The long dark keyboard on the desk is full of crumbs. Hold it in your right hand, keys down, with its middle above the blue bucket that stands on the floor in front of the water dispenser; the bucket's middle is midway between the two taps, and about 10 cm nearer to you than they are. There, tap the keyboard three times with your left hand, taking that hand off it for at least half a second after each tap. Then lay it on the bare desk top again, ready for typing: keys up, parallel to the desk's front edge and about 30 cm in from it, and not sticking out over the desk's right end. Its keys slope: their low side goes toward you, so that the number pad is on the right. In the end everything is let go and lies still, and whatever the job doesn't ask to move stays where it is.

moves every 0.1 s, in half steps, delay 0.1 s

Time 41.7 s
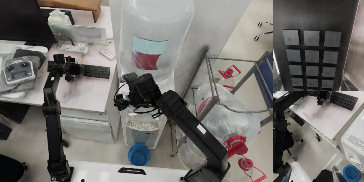C557 R489644339433563539572542556062 L396720444505578562489562422081

L502506498
L502506498
L502506498
L502504498
L502504498
L502504498
L502504498
L500504498
L500504498
L500504498
L502504498
L502502496498500500514
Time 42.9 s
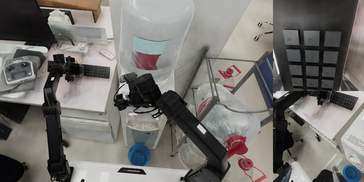C557 R489644339433563539572542556062 L396720444506578562490562423081

L500502496498500500508
L500502496498500500506
L497504492
L495496482
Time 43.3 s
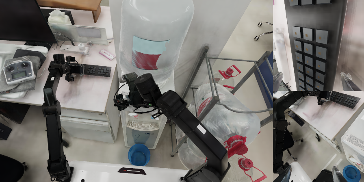C557 R489644339433563539572542556062 L397719444507577563490563423087

L494486476
L489450459
L486422445
L486408437504500504500
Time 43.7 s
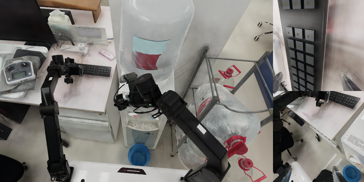C557 R489644339433563539572542556062 L396714436506580560491561421087

L487410433
L489416429
L491420424
L494438436
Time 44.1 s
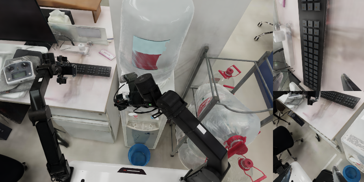C557 R489644339433563539572542556062 L394697423506578562491562422087

L495452450
L498478472
L499494488
L502500494
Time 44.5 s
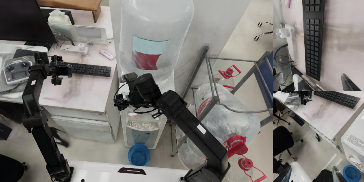C557 R489644339433563539572542556062 L393691418506578562491562422087

L502500496
L502498496
L502498496
L502498498
hold
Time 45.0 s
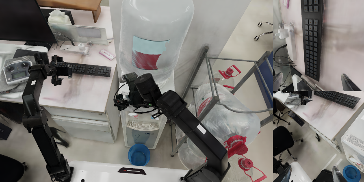C557 R489644339433563539572542556062 L393692417506579562490562422087

hold
hold
hold
hold
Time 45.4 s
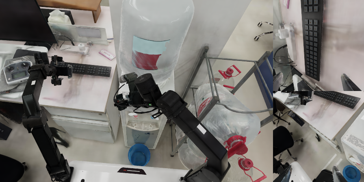C557 R489644339433563539572542556062 L393691417506579562490562422087

hold
hold
hold
hold
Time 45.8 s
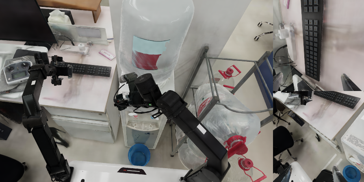C557 R489644339433563539572542556062 L393691417506579562490562422087

hold
hold
hold
hold
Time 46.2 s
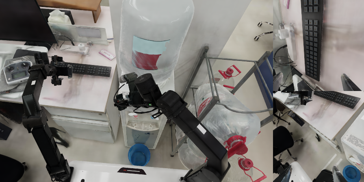C557 R489644339433563539572542556062 L393691417506579562490562422087

done
